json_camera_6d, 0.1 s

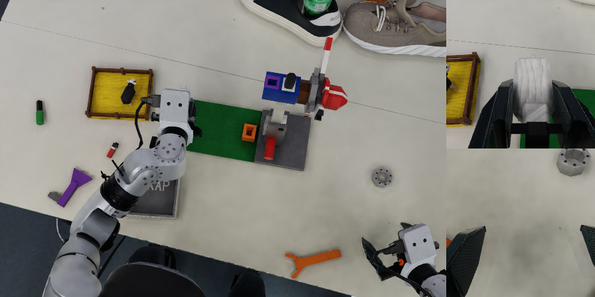R 311 166 900, -30 -51 81, 94 -32 15, 82. L -79 -93 922, 8 -68 72, 99 11 -1, 28. Camera 947, 0 -29 -96
{"right": {"position": [0.311, 0.166, 0.900], "rotation": [-0.183, -0.798, -0.574, 0.937, -0.319, 0.145], "gripper": 0.082}, "left": {"position": [-0.079, -0.093, 0.922], "rotation": [0.071, -0.721, -0.689, 0.994, 0.106, -0.010], "gripper": 0.028}}

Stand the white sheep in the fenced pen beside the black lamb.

{"right": {"position": [0.311, 0.166, 0.900], "rotation": [-0.183, -0.798, -0.573, 0.937, -0.319, 0.145], "gripper": 0.082}, "left": {"position": [-0.115, -0.104, 0.918], "rotation": [0.064, -0.729, -0.681, 0.993, 0.116, -0.030], "gripper": 0.017}}
